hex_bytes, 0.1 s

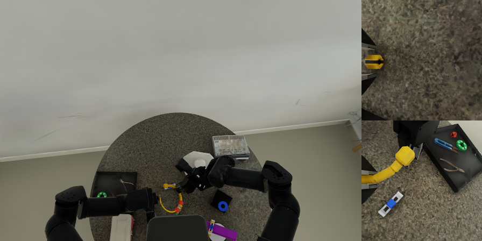R -7 1281 314, -61 79 -7, 42 39 82, 12. L -147 1361 274, -5 98 18, -97 0 -24, 34. Camera 1388, 1 88 48, 100 -1 0

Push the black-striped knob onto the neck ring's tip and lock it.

82E80081286C833734FFF7FE7FF811800800800AD9
